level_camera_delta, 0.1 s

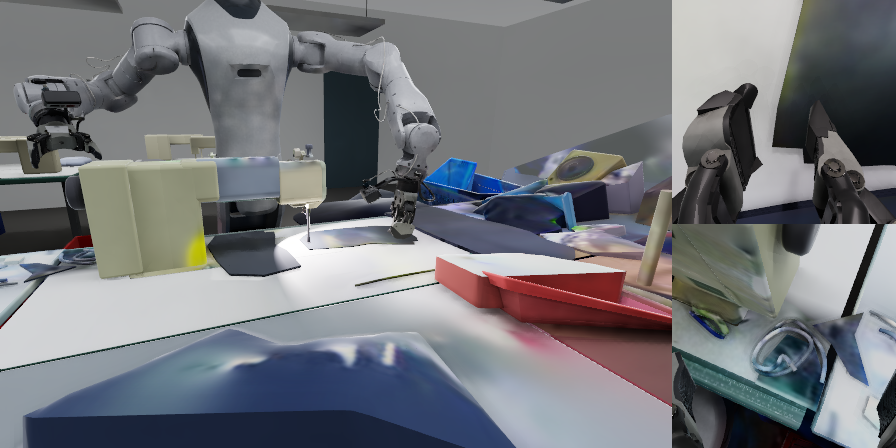R -615 78 819, 57 59 -57, -71 2 -70, 121. L 162 274 893, -18 98 -3, -15 0 99, 29. Camera 308, 0 27 96, 100 0 0

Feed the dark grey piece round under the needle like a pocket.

L506502498501502499501
